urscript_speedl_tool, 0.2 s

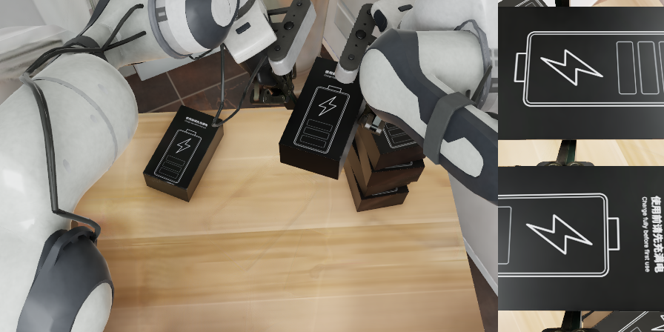R 185 831 524, -19 98 8, 37 0 93, 0. L 68 843 565, 44 88 -19, -38 -1 -92, 0. Camera 1166, 0 88 47, 100 0 0

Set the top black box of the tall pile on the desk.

speedl(in_tool([0.050, -0.096, 0.079, -0.11, -0.08, 0.37]), a=5) # right
rq_move(255) # right
speedl(in_tool([-0.098, 0.054, 0.041, -0.22, 0.10, 0.35]), a=5) # left
rq_move(255) # left
